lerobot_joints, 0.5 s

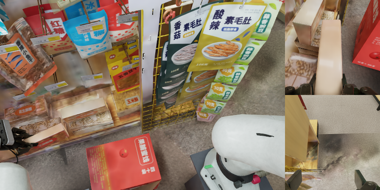R joints -21 -29 -30 -136 8 129 -53, 352 -654 853, 47 0 -88, -1 -100 -1, 88. L joints 81 79 -35 -115 24 149 112, 399 416 254, 5 -67 -74, -97 -19 11, 41. Camera -70 26 1367, 44 -14 -89, -30 -95 0
{"right_j1.pos": -20.5, "right_j2.pos": -28.8, "right_j3.pos": -30.5, "right_j4.pos": -136.3, "right_j5.pos": 8.4, "right_j6.pos": 128.5, "right_j7.pos": -53.2, "right_grip.pos": 100, "left_j1.pos": 80.6, "left_j2.pos": 78.5, "left_j3.pos": -34.6, "left_j4.pos": -114.5, "left_j5.pos": 24.5, "left_j6.pos": 148.9, "left_j7.pos": 111.8, "left_grip.pos": 47}

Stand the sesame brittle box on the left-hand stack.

{"right_j1.pos": -20.5, "right_j2.pos": -28.8, "right_j3.pos": -30.5, "right_j4.pos": -136.3, "right_j5.pos": 8.4, "right_j6.pos": 128.5, "right_j7.pos": -53.2, "right_grip.pos": 100, "left_j1.pos": 75.6, "left_j2.pos": 87.2, "left_j3.pos": -38.3, "left_j4.pos": -96.4, "left_j5.pos": 24.5, "left_j6.pos": 137.6, "left_j7.pos": 121.8, "left_grip.pos": 1}
